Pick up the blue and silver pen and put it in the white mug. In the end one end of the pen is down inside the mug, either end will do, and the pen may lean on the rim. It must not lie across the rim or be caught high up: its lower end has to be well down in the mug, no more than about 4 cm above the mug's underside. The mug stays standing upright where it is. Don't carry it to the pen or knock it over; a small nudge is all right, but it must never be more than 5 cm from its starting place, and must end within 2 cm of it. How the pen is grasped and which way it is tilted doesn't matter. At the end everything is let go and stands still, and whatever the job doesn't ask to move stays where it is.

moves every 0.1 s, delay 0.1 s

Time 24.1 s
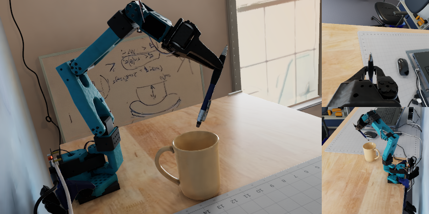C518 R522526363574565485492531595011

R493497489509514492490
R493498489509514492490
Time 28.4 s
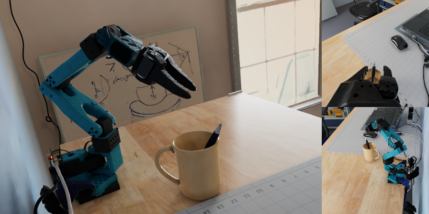C518 R509533358573562473535500594031

R500503501
R500503500
R500502500
hold
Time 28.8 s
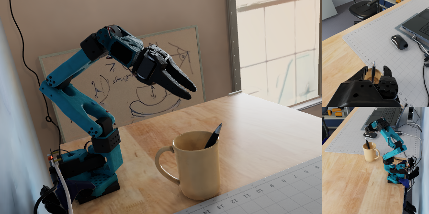C518 R509534357573563473535500594031

hold
hold
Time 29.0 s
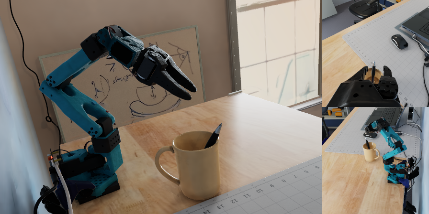C518 R509534358573563473535500594031

hold
hold
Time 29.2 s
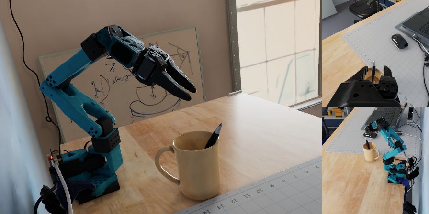C518 R509534358572563473535500594031

hold
hold
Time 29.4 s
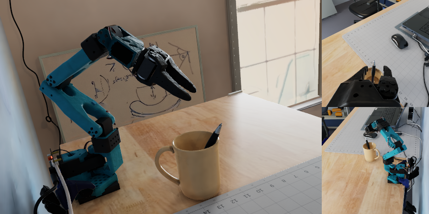C518 R509534358572564473535500594031

hold
hold
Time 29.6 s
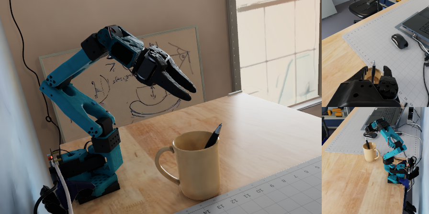C518 R509534358572564473535500594031

hold
hold
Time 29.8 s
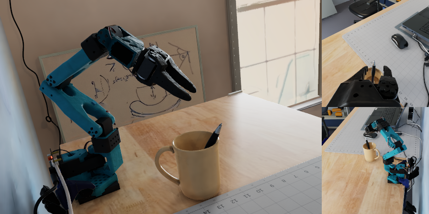C518 R509534358572564473535500594031

hold
hold
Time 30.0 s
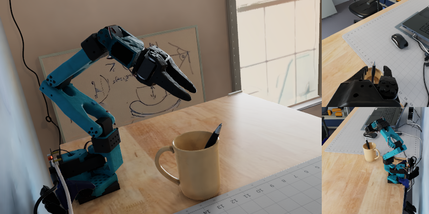C518 R509534358572564473535500594031

hold
hold
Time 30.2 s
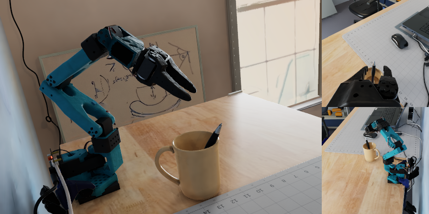C518 R509534358572564473535500594031

done
